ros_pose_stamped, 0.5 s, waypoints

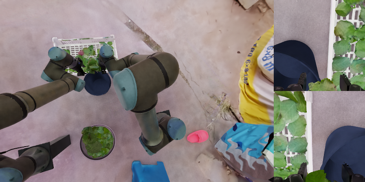R 531 -69 255, 3 19 -98, -100 7 -1, 55. L 542 71 258, 0 -20 -98, 100 -7 1, 55. Camera 197 -120 1195, 9 -20 -98, -23 -96 17
right_pose: {position: {x: 0.5305, y: -0.0688, z: 0.2546}, orientation: {x: -0.680, y: 0.727, z: 0.062, w: 0.076}}
right_gripper: {position: 0.0549}
left_pose: {position: {x: 0.5423, y: 0.0712, z: 0.2581}, orientation: {x: 0.728, y: 0.678, z: -0.070, w: 0.073}}
left_gripper: {position: 0.0546}

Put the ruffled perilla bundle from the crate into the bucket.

right_pose: {position: {x: 0.4345, y: -0.0742, z: 0.2414}, orientation: {x: -0.679, y: 0.727, z: 0.070, w: 0.070}}
right_gripper: {position: 0.0548}
left_pose: {position: {x: 0.4453, y: 0.0655, z: 0.2445}, orientation: {x: 0.727, y: 0.679, z: -0.073, w: 0.069}}
left_gripper: {position: 0.0553}
